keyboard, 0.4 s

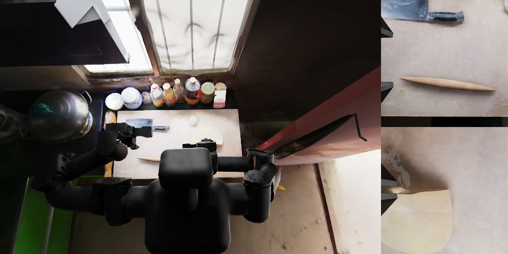R 79 1173 241, 7 97 22, -7 -22 97, 10. L -292 1006 234, 10 100 0, 3 0 -100, 56. Camera 1264, -1 96 29, 100 1 0

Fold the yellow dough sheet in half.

R> d2 f13 s32 k1 e3 j1 x3 L> x1
